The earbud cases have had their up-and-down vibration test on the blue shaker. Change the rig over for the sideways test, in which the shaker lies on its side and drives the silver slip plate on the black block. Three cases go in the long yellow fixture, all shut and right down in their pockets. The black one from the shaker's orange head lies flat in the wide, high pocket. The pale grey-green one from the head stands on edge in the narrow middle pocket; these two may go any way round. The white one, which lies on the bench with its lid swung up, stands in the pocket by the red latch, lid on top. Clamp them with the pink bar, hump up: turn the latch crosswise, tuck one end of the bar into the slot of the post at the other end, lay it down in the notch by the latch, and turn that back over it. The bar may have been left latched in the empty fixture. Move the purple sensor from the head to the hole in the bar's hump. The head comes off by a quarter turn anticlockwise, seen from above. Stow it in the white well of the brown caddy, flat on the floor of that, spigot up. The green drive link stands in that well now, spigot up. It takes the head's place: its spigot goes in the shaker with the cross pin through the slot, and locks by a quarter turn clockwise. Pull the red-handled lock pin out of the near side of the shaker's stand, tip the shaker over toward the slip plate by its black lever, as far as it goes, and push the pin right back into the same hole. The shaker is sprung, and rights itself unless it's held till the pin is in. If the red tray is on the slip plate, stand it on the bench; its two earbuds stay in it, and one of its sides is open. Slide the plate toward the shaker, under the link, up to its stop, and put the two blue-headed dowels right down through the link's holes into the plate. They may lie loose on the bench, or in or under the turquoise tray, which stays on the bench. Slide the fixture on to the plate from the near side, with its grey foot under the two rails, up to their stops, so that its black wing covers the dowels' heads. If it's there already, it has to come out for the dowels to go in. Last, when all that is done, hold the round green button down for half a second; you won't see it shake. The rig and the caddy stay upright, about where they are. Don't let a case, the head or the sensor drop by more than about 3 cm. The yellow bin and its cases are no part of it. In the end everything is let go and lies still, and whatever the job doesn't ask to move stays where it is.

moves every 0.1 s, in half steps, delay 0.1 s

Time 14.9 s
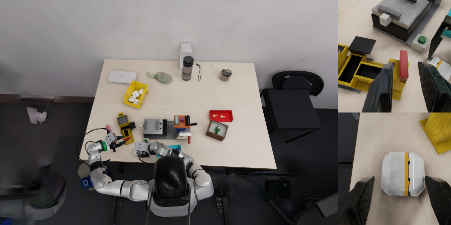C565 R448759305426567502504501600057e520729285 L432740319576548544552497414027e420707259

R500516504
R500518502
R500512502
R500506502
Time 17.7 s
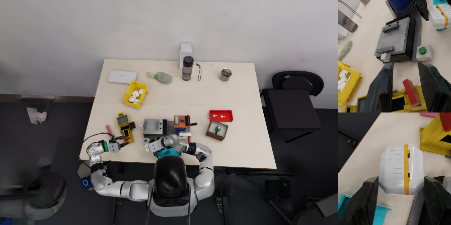C565 R469742307426567492459465584046e544719295 L441729315582540540509559420027e420709257

R546446506532462505490 L545482488535528512500
R546446508532464505490 L543482486535526514500
R548446508532464505490 L545482486537526514500
R550448510532464505490 L545480486537526514500
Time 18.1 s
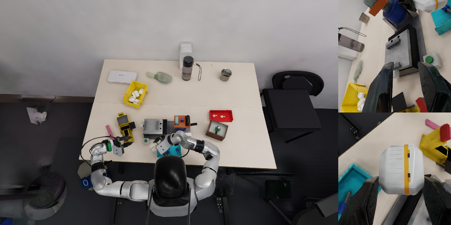C565 R478735307428568487442451566046e552714294 L448726314585538535493575435027e420708257

R550448510532464507490 L545480486537526514500
R549448512532464507490 L545480486537526514500
R552446510532464507490 L545478486537526514500
R552446510530466505490 L545478486537526514500
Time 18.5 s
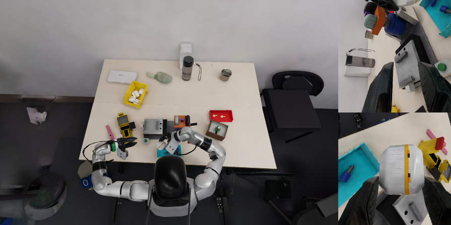C565 R487729308430570484431440541046e558710293 L455722312587538531478587455027e420708258

R554446511530466507490 L545478486537526514500
R554446511530466507490 L547478486537526514500
R554446509530466507490 L545478484537524514500
R534458508520478507490e514462499 L545480484537524514505
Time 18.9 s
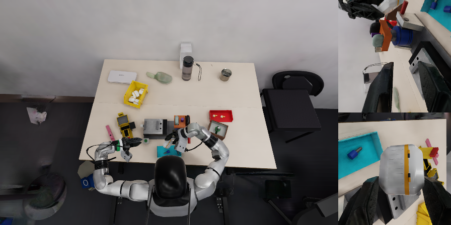C565 R497722309433572482425435513046e560706293 L463717310588539526466592480027e421710259

R518474507508490506490e514464497 L545480486537524514505
R506488502 L547480486537524514500
R500494500496502506490 L547482486537524514500
R500490504498504506490 L547486488537524516500
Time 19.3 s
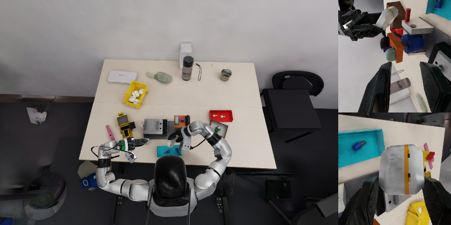C565 R499720310434572481425434507046e562702293 L471713308589540523458590507032e422712263

R502488504 L549490490537524516500
R502490504e506478496 L550496492535522518500
R500492504e506476496 L552502492533522518500
L552510496531520519500
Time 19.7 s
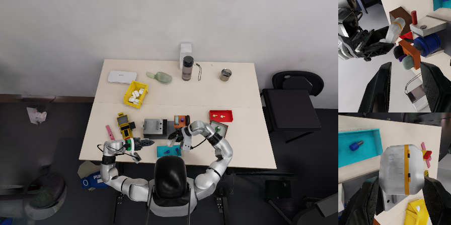C565 R499718311432571482427432508046e563701292 L480710307588543520453581534032e425714269

R498504498 L546514500527516517500
L538516502521512515500
L532516501515510513500
L526514501514508511500
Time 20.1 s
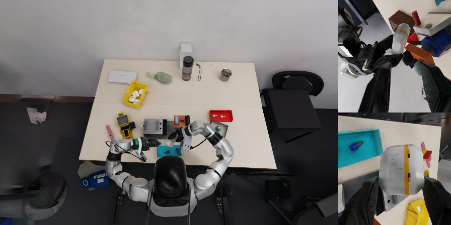C565 R499719310432571481427432509046e563699292 L487711307586547519450571550032e429716275

L522512501512508509500
Re502484498 L520512501510506508500
Re502484498 L520510501508506506500
L520510501508506506500
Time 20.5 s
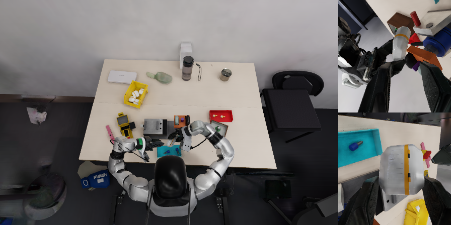C565 R499718310432571482427432508046e563698292 L490712307585550519449565556032e431716278

L520510503508506506500
L514508501506504506500
L508506498
L506504498
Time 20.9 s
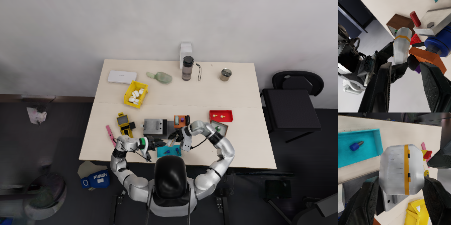C565 R499719310432571481427432508046e563698292 L492713307584551519449562560032e432717279

L504504500
L504502500
L504502500
L504502500
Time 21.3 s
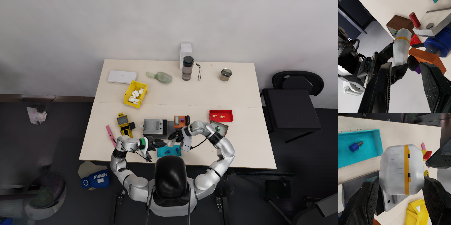C565 R499719310432571481427432508046e563697292 L492713307584552519449561560032e432717279

hold
hold
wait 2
L510502498506496510500
L518504497511492521500
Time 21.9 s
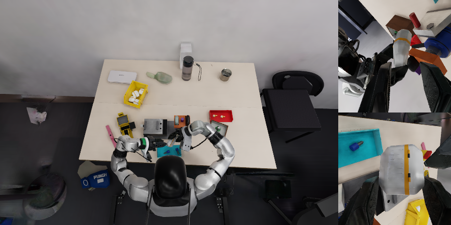C565 R499719310432571481427432508046e563697292 L493713307583553520447560560032e433716280

L524510497513490527500
L524514499511490525500
L518512501505492518500
L512512503502496510500
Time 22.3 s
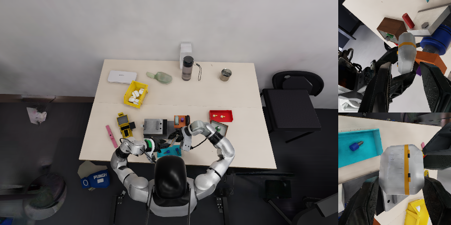C565 R499719310432571481427432508046e563697292 L497714307573562528437547562032e434714282

L510512504
L512514507
L510510508
L508510508e498498500
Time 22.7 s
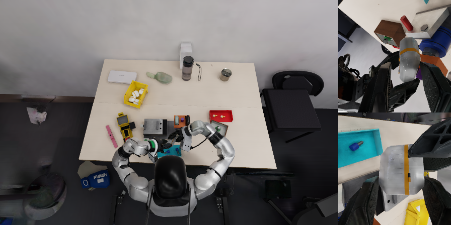C565 R499719310432571481427432508046e563697292 L499716307572563528436546562032e435714284

L508510508e498498498
L504506506
L504502502
L500500502500498498478
